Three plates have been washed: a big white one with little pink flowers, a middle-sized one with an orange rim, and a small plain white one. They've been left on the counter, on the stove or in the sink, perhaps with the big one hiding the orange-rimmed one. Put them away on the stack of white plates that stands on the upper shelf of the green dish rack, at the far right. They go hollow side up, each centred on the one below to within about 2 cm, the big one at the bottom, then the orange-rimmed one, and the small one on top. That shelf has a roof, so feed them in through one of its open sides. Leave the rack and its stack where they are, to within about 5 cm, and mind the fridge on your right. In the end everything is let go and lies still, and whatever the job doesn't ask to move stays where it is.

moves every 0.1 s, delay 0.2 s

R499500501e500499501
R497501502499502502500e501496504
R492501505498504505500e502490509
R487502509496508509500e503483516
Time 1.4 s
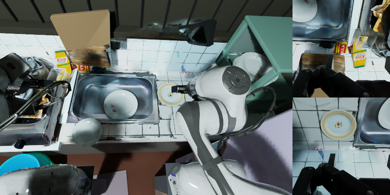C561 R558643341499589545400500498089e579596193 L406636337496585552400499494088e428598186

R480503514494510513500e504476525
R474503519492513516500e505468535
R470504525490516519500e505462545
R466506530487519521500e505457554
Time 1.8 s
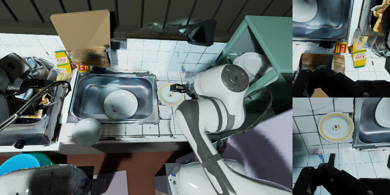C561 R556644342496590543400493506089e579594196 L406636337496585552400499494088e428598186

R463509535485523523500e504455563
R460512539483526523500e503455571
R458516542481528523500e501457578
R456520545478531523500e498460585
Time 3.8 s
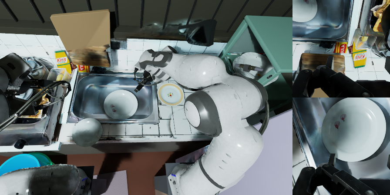C561 R504713383452586486547539579089e559587299 L406636337496585552400499494088e428598186

R485568516480529496500e475549539
R488561514483526496500e478545533
R489553512486522496500e481540526
R491544511489518496500e484535520
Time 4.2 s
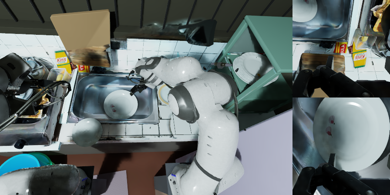C561 R500735384451585481568551552089e552599311 L406636337496585552400499494088e428598186

R492533510492515497500e487528515
R494522511495511498500e490520510
R495511511497507499500e493513506
R496504511499505500500
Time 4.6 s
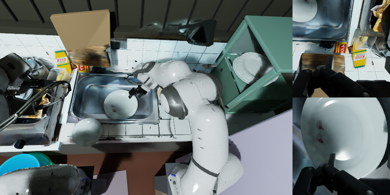C561 R499747384451585479577553535089e549607316 L406636337496585552400499494088e428598186

R496501510500503500500
R496500508
R497500507
R497501506
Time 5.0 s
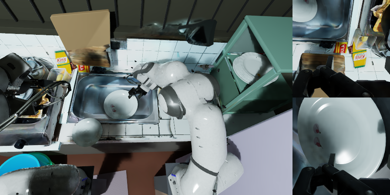C561 R499748385451585479578553533089e548609317 L406636337496585552400499494088e428598186

R497501505
R498501503
R499501502
hold
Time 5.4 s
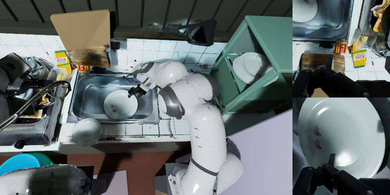C561 R498748387451585480578553532089e548609317 L406636337496585552400499494088e428598186

hold
hold
R500499498
R500499498
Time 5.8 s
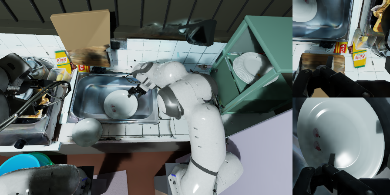C561 R498748387451585480578553532089e547610317 L406636337496585552400499494088e428598186

R500499498
R500499498
R500499498
R500499498
R500499498
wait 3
R502501500500500501494
R503503500500500501494
R505505500500500501484
R506508500500500501489
R507510501500499502491
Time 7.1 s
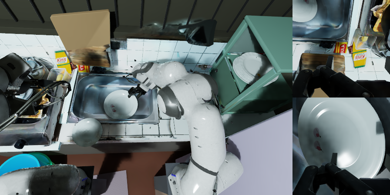C561 R498748387450585480579553531080e547610317 L406636337496585552400499494088e428598186

R507510501
R506510502500499502491
R504510503500499502491
R503510503500499503494
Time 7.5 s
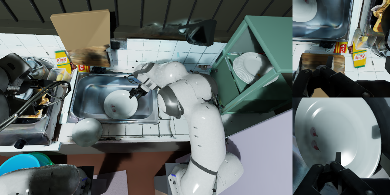C561 R500751387450584480579554530069e548611318 L406636337496585552400499494088e428598186

R501509504501498503500
R499510504501498503500
R498510504501498503500
R496509504501499503500
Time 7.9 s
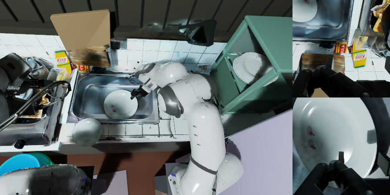C561 R502753386449584479578555530063e548612319 L406636337496585552400499494088e428598186

R495510504501499504500
R495511504501499504500
R496509504501499503500
R496509504501499503500
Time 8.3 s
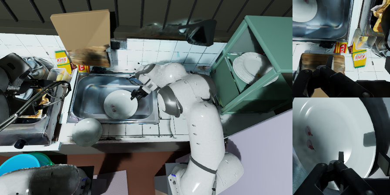C561 R501755386448583479577556530063e548614320 L406636337496585552400499494088e428598186

R495508504
R495508504
R495509504
R495509504
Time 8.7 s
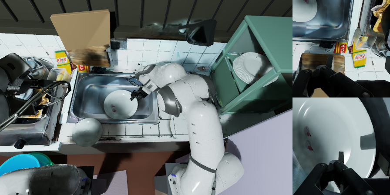C561 R501757386447582478577557529063e548615321 L406636337496585552400499494088e428598186

R495510504
R496509504
R497508505
R497506505
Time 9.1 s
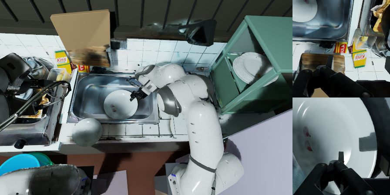C561 R500758385447582478577557529063e548617321 L406636337496585552400499494088e428598186

R497506505
R498506505
R498506505
R500500500500500500500
R500500500
